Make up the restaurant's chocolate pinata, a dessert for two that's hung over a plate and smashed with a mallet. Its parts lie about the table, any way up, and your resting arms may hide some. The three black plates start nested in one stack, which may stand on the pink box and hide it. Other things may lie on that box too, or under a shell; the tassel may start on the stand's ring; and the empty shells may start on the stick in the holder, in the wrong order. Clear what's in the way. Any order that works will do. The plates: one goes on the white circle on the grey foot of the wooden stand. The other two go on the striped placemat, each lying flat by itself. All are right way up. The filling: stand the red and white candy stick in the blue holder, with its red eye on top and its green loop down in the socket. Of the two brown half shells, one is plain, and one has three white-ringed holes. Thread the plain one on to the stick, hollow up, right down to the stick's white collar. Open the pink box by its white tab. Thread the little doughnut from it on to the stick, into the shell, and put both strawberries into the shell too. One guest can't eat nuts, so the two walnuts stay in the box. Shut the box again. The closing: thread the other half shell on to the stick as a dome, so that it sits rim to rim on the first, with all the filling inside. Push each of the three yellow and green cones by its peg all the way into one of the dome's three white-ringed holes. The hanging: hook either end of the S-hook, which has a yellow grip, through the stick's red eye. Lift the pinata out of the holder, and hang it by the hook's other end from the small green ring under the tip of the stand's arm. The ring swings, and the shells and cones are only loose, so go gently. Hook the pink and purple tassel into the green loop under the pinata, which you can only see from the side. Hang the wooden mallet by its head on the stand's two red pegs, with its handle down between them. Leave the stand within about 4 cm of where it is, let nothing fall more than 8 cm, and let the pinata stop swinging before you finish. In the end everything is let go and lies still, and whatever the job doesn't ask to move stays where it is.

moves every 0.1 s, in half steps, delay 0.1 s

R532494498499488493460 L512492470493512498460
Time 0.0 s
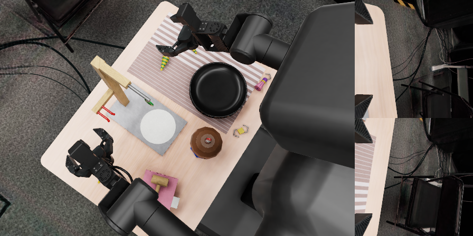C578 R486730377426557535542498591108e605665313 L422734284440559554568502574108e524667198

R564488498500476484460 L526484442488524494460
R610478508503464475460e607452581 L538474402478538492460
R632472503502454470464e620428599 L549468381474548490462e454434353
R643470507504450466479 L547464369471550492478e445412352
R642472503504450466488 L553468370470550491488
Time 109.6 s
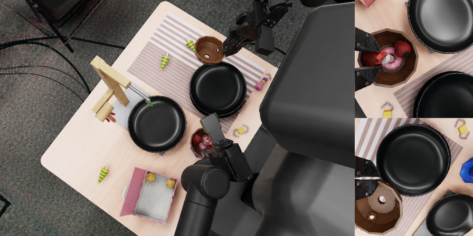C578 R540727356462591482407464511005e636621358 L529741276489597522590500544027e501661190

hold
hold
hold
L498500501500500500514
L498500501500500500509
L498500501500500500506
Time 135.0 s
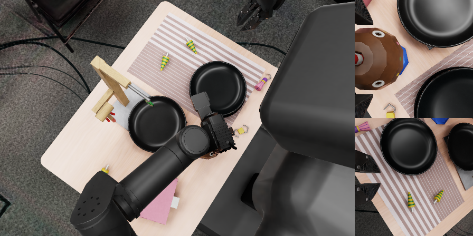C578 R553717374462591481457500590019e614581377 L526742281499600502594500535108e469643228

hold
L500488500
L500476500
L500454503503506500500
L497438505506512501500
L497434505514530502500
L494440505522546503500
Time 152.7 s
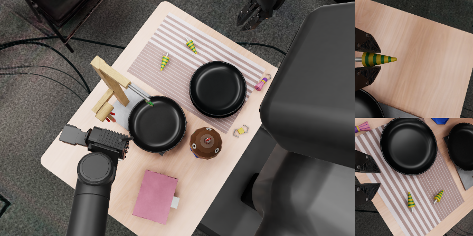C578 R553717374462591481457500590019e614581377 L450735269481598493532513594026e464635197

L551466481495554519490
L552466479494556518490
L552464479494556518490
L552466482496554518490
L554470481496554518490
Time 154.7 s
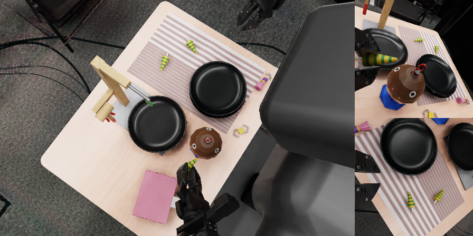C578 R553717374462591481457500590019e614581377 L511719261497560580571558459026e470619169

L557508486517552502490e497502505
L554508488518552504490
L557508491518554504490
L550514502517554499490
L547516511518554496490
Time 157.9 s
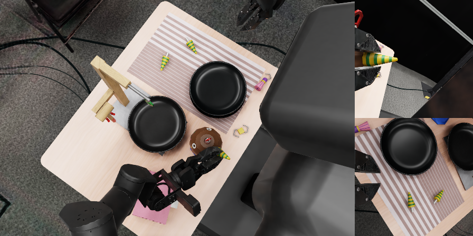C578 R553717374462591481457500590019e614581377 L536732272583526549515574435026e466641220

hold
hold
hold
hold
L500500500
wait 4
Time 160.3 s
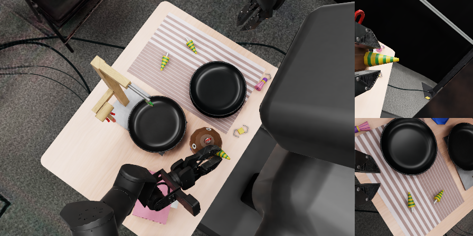C578 R553717374462591481457500590019e614581377 L535732273583526550516574435039e466641220

L504498499
L504498499
L504498499
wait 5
R473514495506492495531 L485496491
R449526489513484490531 L472490484
R429524467506482495523 L446488473497496502500
R451514480503492498508 L459492484497496502500
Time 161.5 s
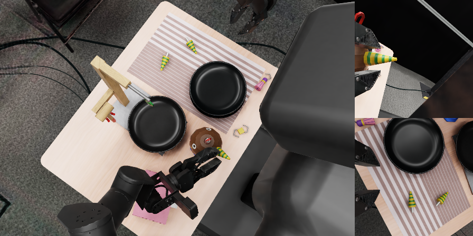C578 R548721374470594484448498585045e613586378 L533730270583525549516574435039e465640219

R458514492506498498500 L456492479496494501500
R456526486508488491500e371470543 L437486468483478498500
R453534479510478487500 L413488457472464499500
R430546476516472482500 L411486451468458497500
R406554474520468477500 L411486455468458495500
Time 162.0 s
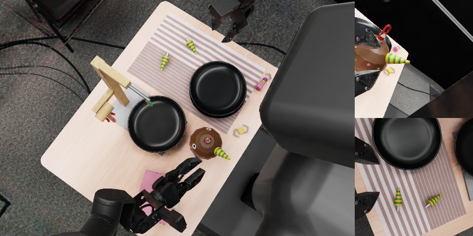C578 R534726371477597489440494580049e595591381 L518728262573533560530563428039e460632206

R387554466521462478500 L413486454468458495500
R389556468521462478500 L413486454468458497500e504442401
R390556469521464478500 L413486454468458497500e512438399
R388556471522464480500 L408482457469456496500
R394554471522466480500 L411482458468458497500
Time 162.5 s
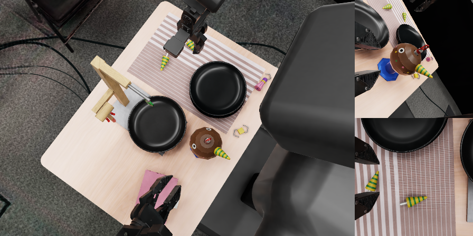C578 R508739366498600505417496556049e550599372 L497725250550550570560538430039e461618183

R398552473521468481500 L411484455468458497500
R426538480516478488500 L411482458469456496500
R455526487509486493500 L411482458469456496500
R484512500506494495500e501532489 L411478461470456498500
R496504501e513522507 L409476465470456498500e599480412
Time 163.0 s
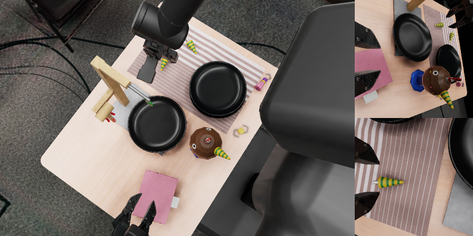C578 R489748361508598519407500537049e530612352 L476723237527571565585515449039e472604162

R506504498 L409476467472456499500
R509504508 L408476463469458499500
R506502508 L416478464470460498500
R506500511 L415476470474462500500
R505500509e518512516 L440482478482474499500
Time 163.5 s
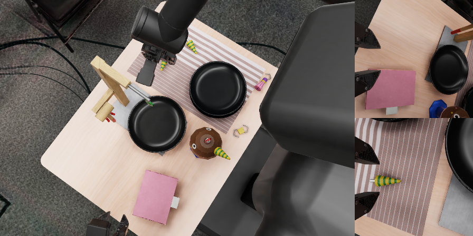C578 R488748360508598519407500537049e531615352 L455719225508587548598501482039e488602148

R506500511e522514518 L459486489488484501500
R511504504 L479492496496492501500
R508502507 L488494501
R506500508 L494496502
R507500509 L493498501
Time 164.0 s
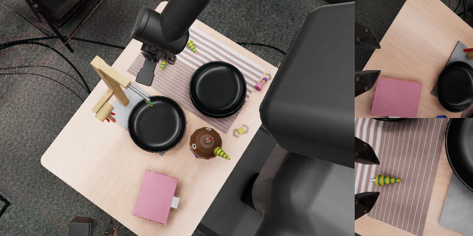C578 R488748360508598519407500537049e533616353 L449717223504591542600499492039e489601148

R507502509 L494498499
R506502511 L494498499
R506500511 L496498501
R506500511 L496498501
R505500509 L494498499
R505500509 L494498499
R505500509 L496498501
R506500511 L496498501
R506500511 L494498499
R503500508 L494498499
R503500508 L496498501
R503500508 L496498501
R503500508 L494498499
R503500508 L494498499
R503500508 L496498501
R504500505 L496498501
L494498499
L494498499
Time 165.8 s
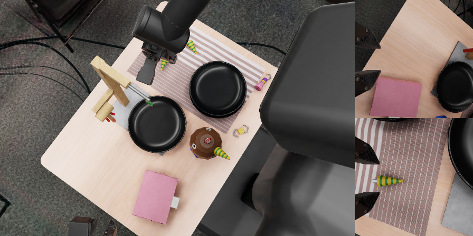C578 R489748361508598520407500537049e533617354 L449717223504591542600500492039e489601148

L496498501
L496498501
L494498499
R499522506 L494498499
R500544510 L496498501
R505554506 L496498501
R503552495 L494498499
R501542494e512546480 L494498499
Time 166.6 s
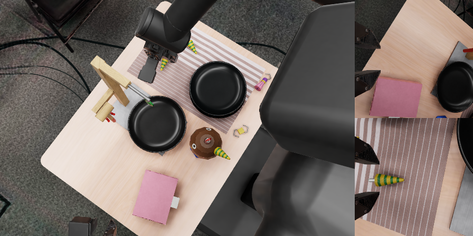C578 R490756365508598520408500539049e535623352 L449717223504591542600500492039e489601148

R499534493e514542482 L496498501
R500526490 L496498501
R502518499 L494498499
R497508492 L494498499
R493504485 L496498501
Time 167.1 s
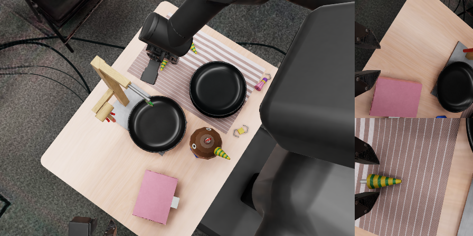C578 R491762366509598520408500539049e537630348 L449717223504591542600500492039e489601148

R490502485 L496498501
R490500485 L494498499
R492500486 L494498499
R492500486 L496498501
R492500486 L496498501
R492500486 L494498499
R492500486 L494498499
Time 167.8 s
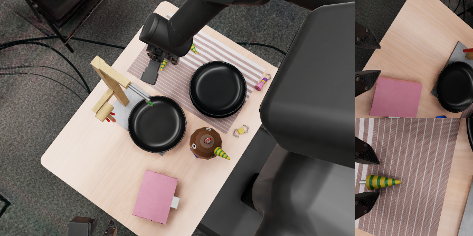C578 R491763366509598520408500539049e537631348 L449717223504591542600500492039e489601148

R493500488 L496498501
R495500494 L496498501
L494498499
L494498499
L496498501
L496498501
L494498499
L494498499
L496498501
L496498501
L494498499
L494498499
L496498501
L496498501
L494498499
L494498499
R500500500500500500460 L496498501
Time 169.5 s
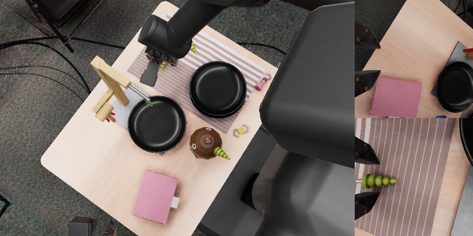C578 R490763364508598520407500538049e537631347 L449717223504591542600500492039e489601148

R500500500500500500460 L496498501
R500500500500500500460 L494498499
R500500500500500500476 L494498499
R500500500500500500476 L496498501
R500500500500500500476 L496498501
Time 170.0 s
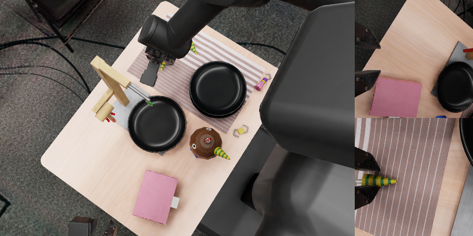C578 R490763364508598520407500538025e537630348 L449717223504591542600500492039e489601148

L494498499
L494498499
L496498501
L496498501
L494498499
L494498499
L496498501
L496498501
L494498499
L494498499
L496498501
L496498501
L494498499
L494498499
L496498501
L496498501
L494498499
L494498499
L496498501
L496498501
L494498499
L494498499
L496498501
L496498501
L494498499
R500478500 L494498499
R500456500 L496498501
R504420505492506499490 L496498501
R506396508484510500490 L494498499
R500376503476514498490 L494498499
R503372495468516497490 L496498501
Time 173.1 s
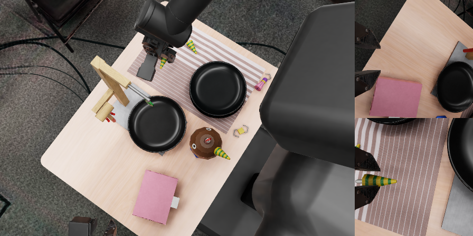C578 R490747360511599510408506540025e538617358 L449717223504591542600500492039e489601148

R499368493465518497490e555420566 L496498501
R501368494465518497490 L494498499
R501394469464518500490 L494498499
R507418451466518499490 L496498501
R519456417464518496490 L496498501
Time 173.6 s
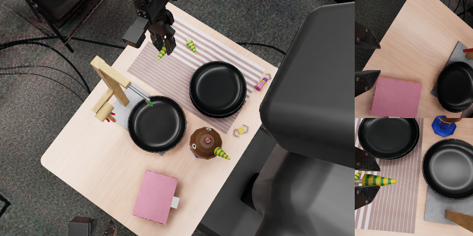C578 R492718353514596477415523547025e548601371 L449717223504591542600500492039e489601148

R521482397464518496490 L494498499
R530498383462516494490 L494498499
R531500384464516496490 L496498501
R530502383464518496490 L496498501
R530502383464518493490 L494498499
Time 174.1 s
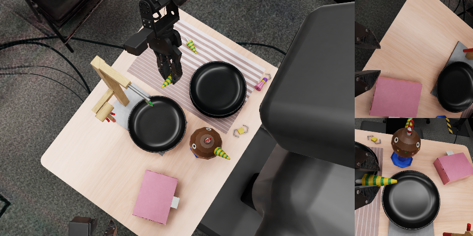C578 R497714324512583446423542547025e554605373 L449717223504591542600500492039e489601148

R530516385462516494490 L494498499
R529530391462516494490 L496498501
R531546394464518493490 L496498501
R528550389464518493490 L494498499
R528548387464514493490 L494498499
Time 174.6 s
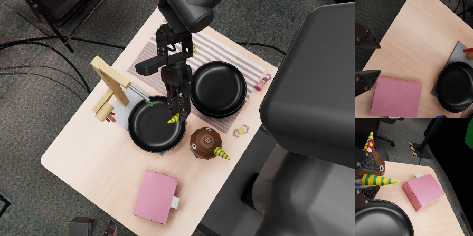C578 R502720295506561421431560541025e558620370 L449717223504591542600500492039e489601148

R529546394467514493490 L496498501
R522534424475510494490 L496498501
R516522449483506495490 L494498499
R501508479493504498490 L494498499
R501502492 L496498501
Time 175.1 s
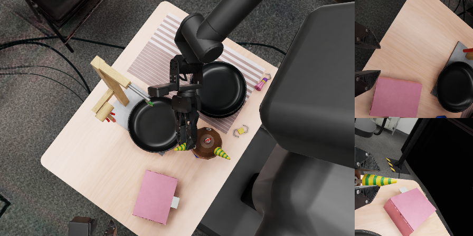C578 R507728276501542409437571532025e559636362 L449717223504591542600500492039e489601148

L496498501
L494498499
L494498499
L496498501
L496498501
L494498499
L494498499
L496498501
L496498501
L494498499
L494498499
L494498499
L496498501
L496498501
L496498501
L496498501
L496498501
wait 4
R504504502506494498490
R510510503512486496490
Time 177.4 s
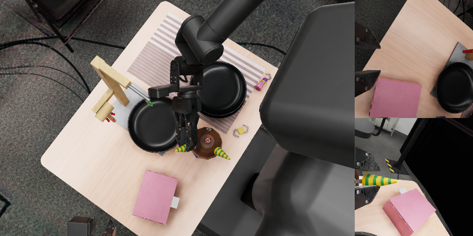C578 R507728275501542409438571532025e559636361 L449717223503591542600500492039e489601148

R510508503509488498490
R510506503
R511508504
R509508505
R513510507
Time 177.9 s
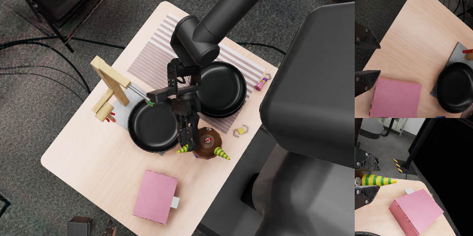C578 R509730275507546411437571532025e557635361 L449717223503591542600500492039e489601148

R515510509
R514510512
R514512515
R515512516
R511510514
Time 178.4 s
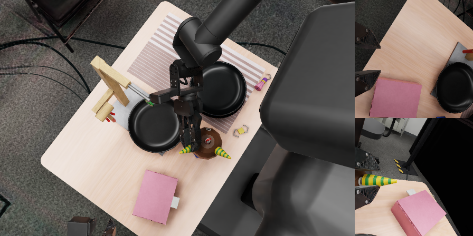C578 R511731275507545411436571531025e557636361 L449717223503591542600500492039e489601148

R507506512
R504506512
R504506512
R504504512
R504504512
R504504512
R504504512
R504504512
R504504512
R503502508
R501502504
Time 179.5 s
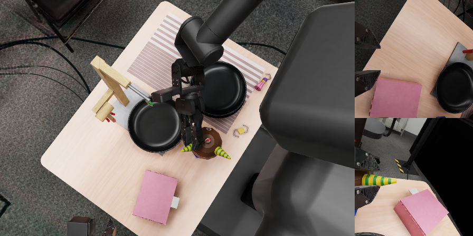C578 R512732276507546411437571532025e558636361 L448717223503591542600500492039e489601148

hold
hold
R501500502500500500515
R501500502500500500515
R501500502500500500513
R501500502500500500506
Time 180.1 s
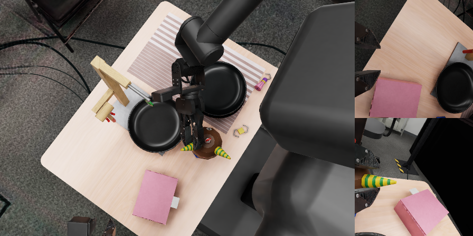C578 R512732276507546411437571532036e558636361 L448717223503591542600500492039e489601148

R501502502
R501500502
hold
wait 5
R498494517500500500511
R496486531500500500511
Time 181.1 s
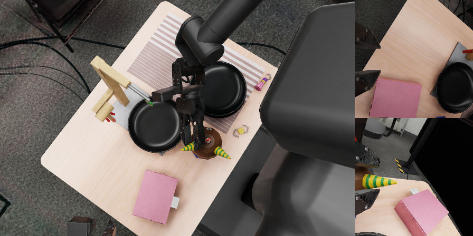C578 R512732277507546411437571531040e559636362 L448717223503591542600500492039e489601148

R495482552504498502508
R497480564508492504500
R499496577523480513500
R503512582533470520500
R504516580536466520500
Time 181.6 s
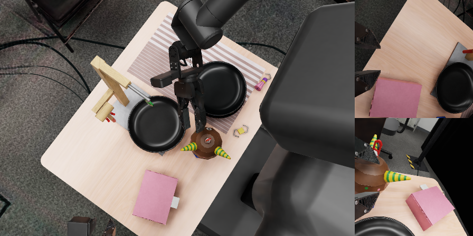C578 R513730292513556418429563532049e559629367 L448717223503591542600500492039e489601148

R504518583538466519500
R504518583539464520500
R506518582537464522500
R507516581536464520500
R508516582538464519500
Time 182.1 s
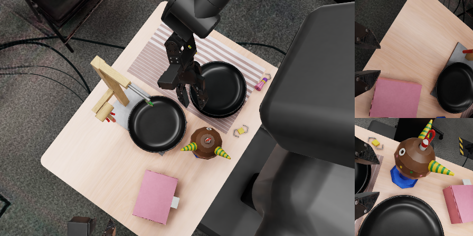C578 R515735313522582448411538523049e555618370 L448717223503591542600500492039e489601148

R506518582539464520500
R506518579537464522500
R509516577538464519500
R508516575536464517500
R505518572538460519500
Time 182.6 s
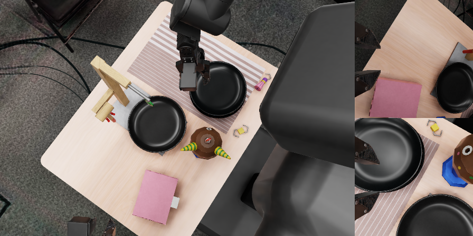C578 R517741336515598486401516503049e553609372 L448717223503591542600500492039e489601148

R507518571538460519500
R510518568536462517500
R510520571536462517500
R510520571536462517500
R511522570536462517500
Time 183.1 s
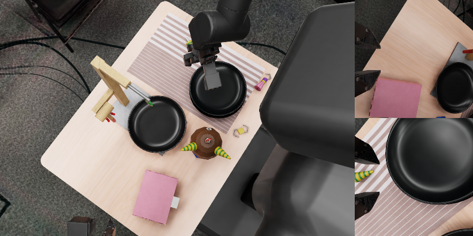C578 R517745357495597523404502473049e550608370 L448717223503591542600500492039e489601148

R515522565535462516500
R516522559534464514500
R511518540525474509500
R507516522514484505500
R497508505505490503500
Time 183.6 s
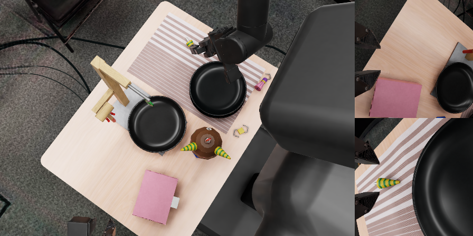C578 R520749374474586544414500449049e547615367 L448717223503591542600500492039e489601148

R495504497
R491500492
R488500491
R489500493
R489500493
R489500493
R491500492
R491500492
R492500493
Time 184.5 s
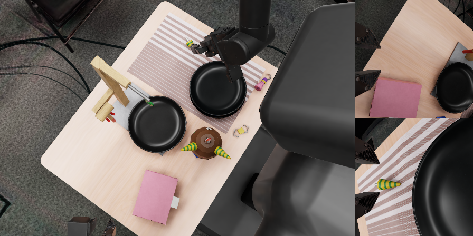C578 R521749375473585545415500447049e547617366 L448717223503591542600500492039e489601148

R492500493
R492500493
R495500497
hold
hold
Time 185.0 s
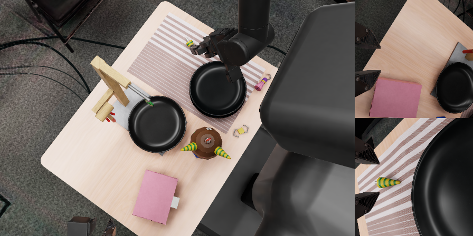C578 R520749374472585545415500447049e546617365 L448717223503591542600500492039e489601148

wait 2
R489518509
R481536518500496500500
R482542522
R489542521
R492536516
R494530512
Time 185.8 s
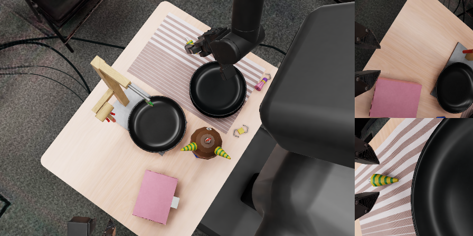C578 R515757378471585544417500445049e547622363 L448717223503591542600500492039e489601148

R496522508
R498516507
R501508502
R502504499
hold
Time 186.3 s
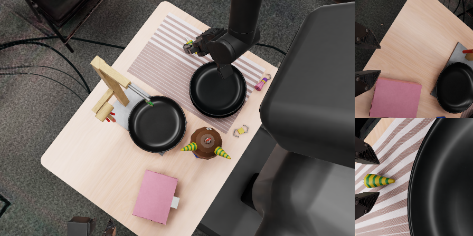C578 R514761380471585544417500445049e547625362 L448717223503591542600500492039e489601148

hold
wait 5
R500500500500500500460
R500500500500500500460
R500500500500500500460
R500500500500500500476
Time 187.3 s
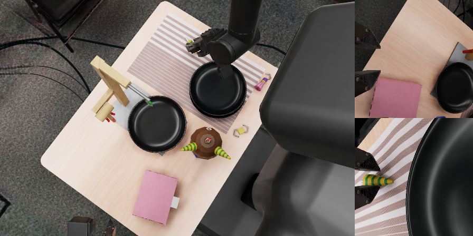C578 R514762380471585544416500445025e547625362 L448717223503591542600500492039e489601148

R500500500500500500476
R500500500500500500476
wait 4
R500476500
R500454500
R503444498501512494490
R512446496497524487490
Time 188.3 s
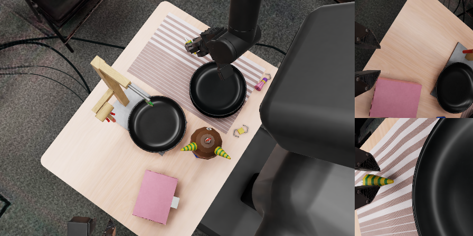C578 R514757378472585544416501446025e546621363 L448717223503591542600500492039e489601148

R508460478494538482490
R505474471493546478490
R502484458490548477490
R494484457490548477490e491502492
R494484457488548479490e494508492
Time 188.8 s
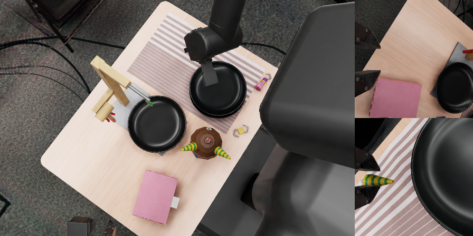C578 R519749371508590543404518479025e542614363 L448717223503591542600500492039e489601148

R500488457487548480490
R502488460484546480490
R500488457482546481490
R501488459480548485490
R502490458479548486490
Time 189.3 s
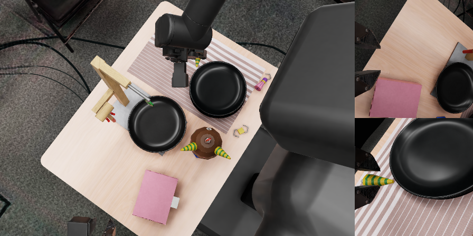C578 R520746360540590519409537516025e540616361 L448717223503591542600500492039e489601148

R506490462477550487490
R509490470477552487490
R512488470477552487490
R512490470476550488490
R512490470474550493490
